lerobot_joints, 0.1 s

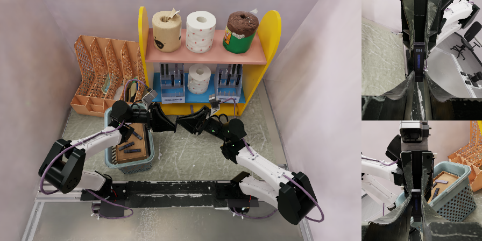R joints 34 57 29 46 -32 43, 204 -31 313, 37 89 26, 83 -19 -53, 12. L joints -31 80 40 58 66 -49, 192 -3 283, -13 -98 12, -83 18 53, 13. Camera -178 -8 951, 51 -3 -86, -1 -100 3
{"right_j1.pos": 34.2, "right_j2.pos": 57.4, "right_j3.pos": 28.7, "right_j4.pos": 46.2, "right_j5.pos": -32.1, "right_j6.pos": 43.2, "right_grip.pos": 14, "left_j1.pos": -31.5, "left_j2.pos": 79.7, "left_j3.pos": 40.4, "left_j4.pos": 57.5, "left_j5.pos": 65.9, "left_j6.pos": -49.2, "left_grip.pos": 14}

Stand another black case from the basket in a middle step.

{"right_j1.pos": 33.9, "right_j2.pos": 57.7, "right_j3.pos": 28.6, "right_j4.pos": 46.7, "right_j5.pos": -33.0, "right_j6.pos": 43.5, "right_grip.pos": 3, "left_j1.pos": -31.5, "left_j2.pos": 79.7, "left_j3.pos": 40.4, "left_j4.pos": 57.5, "left_j5.pos": 65.9, "left_j6.pos": -49.2, "left_grip.pos": 34}
